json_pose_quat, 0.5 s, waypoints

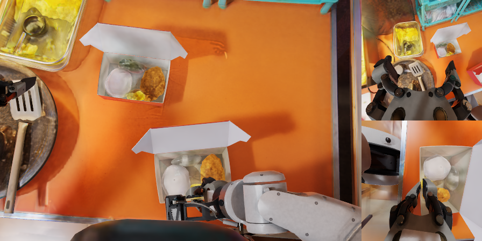R 248 -47 68, 4 49 -87, 98 16 13, 4. L 457 337 279, 78 -23 -58, -29 -96 -1, 121. Camera 193 -18 1021, 24 2 -97, 7 -100 0
{"right": {"position": [0.248, -0.047, 0.068], "rotation": [0.145, -0.613, -0.748, -0.209], "gripper": 0.004}, "left": {"position": [0.457, 0.337, 0.279], "rotation": [0.062, 0.879, -0.135, 0.452], "gripper": 0.121}}

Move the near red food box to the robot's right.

{"right": {"position": [0.250, -0.064, 0.058], "rotation": [0.143, -0.613, -0.748, -0.210], "gripper": 0.001}}
